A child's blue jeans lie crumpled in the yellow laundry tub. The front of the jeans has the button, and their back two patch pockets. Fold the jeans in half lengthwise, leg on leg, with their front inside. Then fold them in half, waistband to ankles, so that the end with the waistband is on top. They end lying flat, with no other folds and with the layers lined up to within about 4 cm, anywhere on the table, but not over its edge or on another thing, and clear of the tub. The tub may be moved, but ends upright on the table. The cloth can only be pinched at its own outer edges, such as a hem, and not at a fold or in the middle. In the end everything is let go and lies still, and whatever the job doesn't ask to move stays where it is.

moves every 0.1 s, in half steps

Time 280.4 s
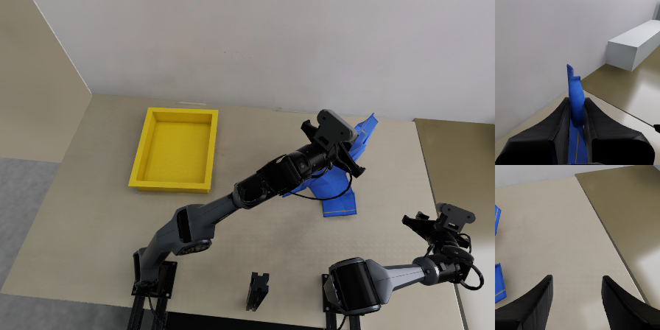C560 R636699321531564570591500460045 L564633346576524560562497422012

L495590508476494528490
L497598510476494528490
L499602510478494528490
L499608514478494528490
L493606515476494528490
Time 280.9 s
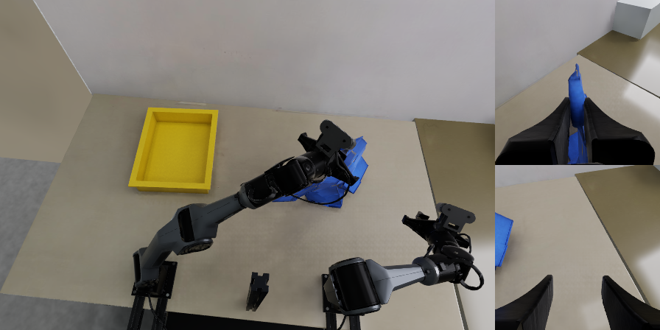C560 R636699321531564570591500460045 L564652347568546557565498424012

L489600513476494526490
L485598515476492524490
L485604517476492524490
L485606519476492524490
L478602526478492522490
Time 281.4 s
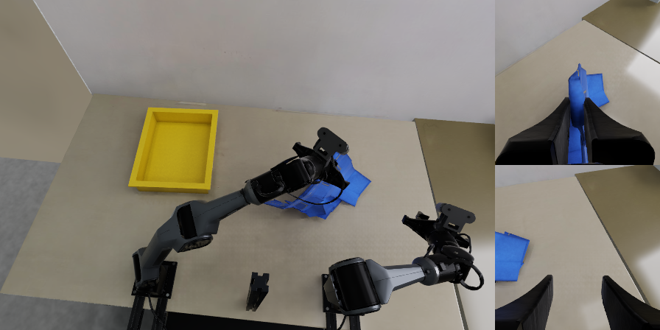C560 R636699321531564570591500460045 L561669350558563553569498427012

L472598532477490520490
L473590534477490518490
L469574542479488510490
L464568551478488506490
L462570555478488506490
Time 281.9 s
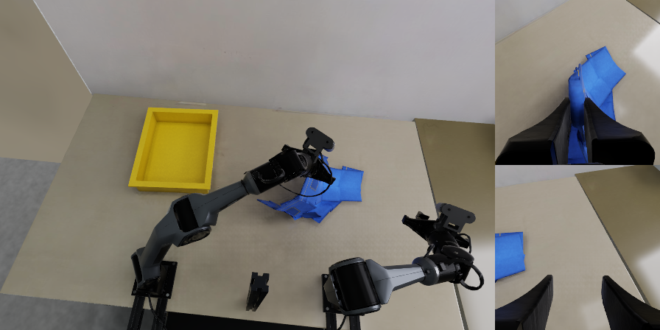C560 R636699321531564570591500460045 L555684357548573548574496433012

L458562557478488504490
L458556557480488502490
L456556560480488500490
L471540538486492499490
L471538538486490499490
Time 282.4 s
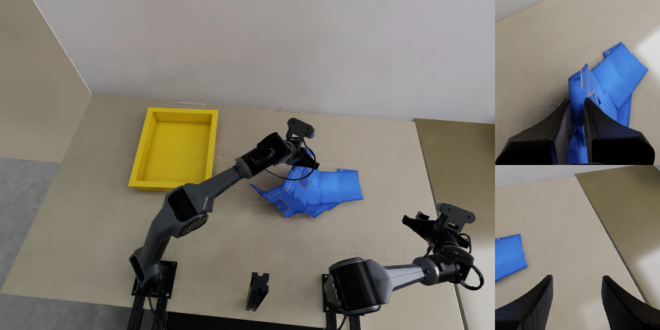C560 R636699321531564570591500460045 L546695370543579544581488442012

L467542545484488497490
L462552553480488496490
L469546540484490499490
L469552542484492497490
L467558547482490495490
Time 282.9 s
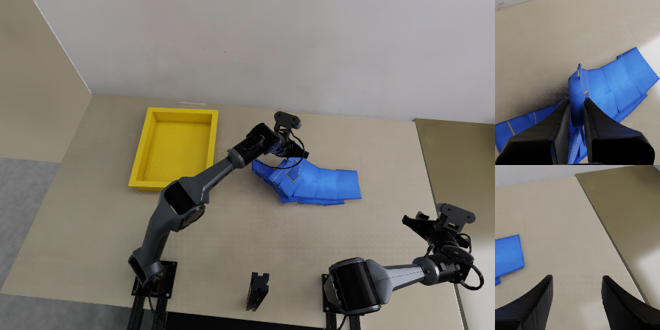C560 R636699321531564570591500460045 L540700379543581540584480451012

L466566553477490494490
L471554540482492497490
L471554540482494495490
L467556545479492492490
L464562551477492486490
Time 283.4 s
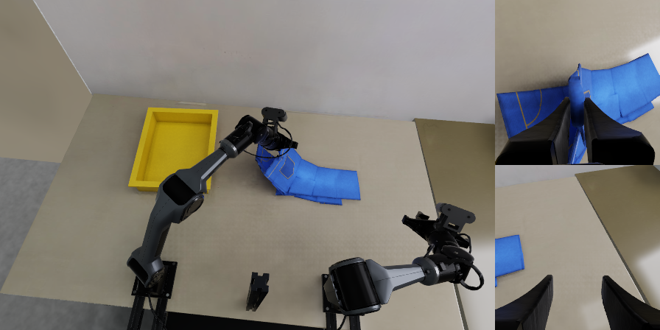C560 R636699321531564570591500460045 L533708389546582535586469460012

L471554538481494491490
L471554540481494489490
L469554544481494485490
L466560551479494482490
L460564557477494482490
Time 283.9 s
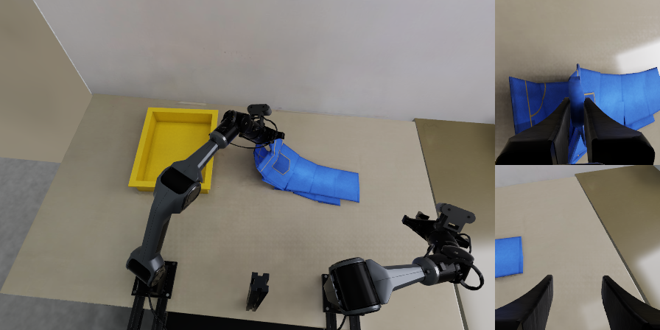C560 R636699321531564570591500460045 L526717399552580528584456470012

L460568557477494482490
L467558547479496484490
L473554538481500483490
L476550532483504485490
L478546528483506487490
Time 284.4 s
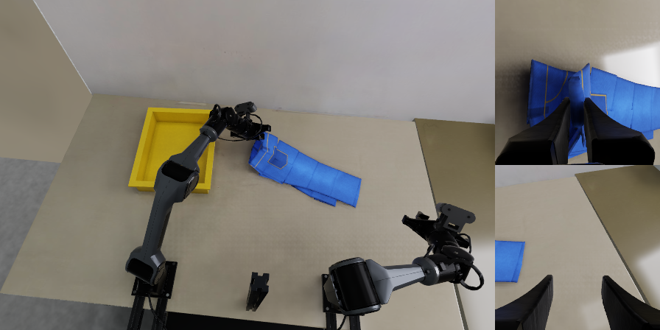C560 R636699321531564570591500460045 L519728410560577522580444479012

L485534515487506491490
L489530509487506491490
L491526509489506493490
L491526509489506493490
L488524507491506493490
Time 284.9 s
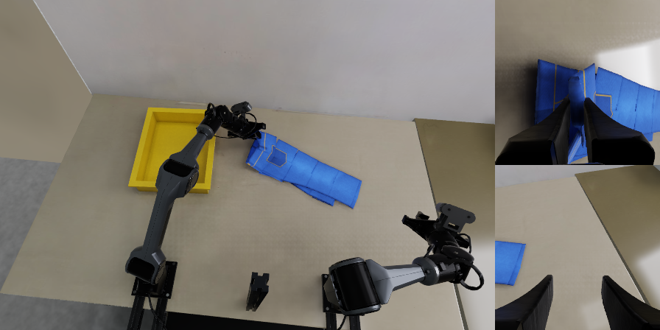C560 R636699321531564570591500460045 L517733414563575518577440481012

L490522503491506493490
L492520503492506495490
L492518503492506495490
L492518501492506495490
L494516498492506495490
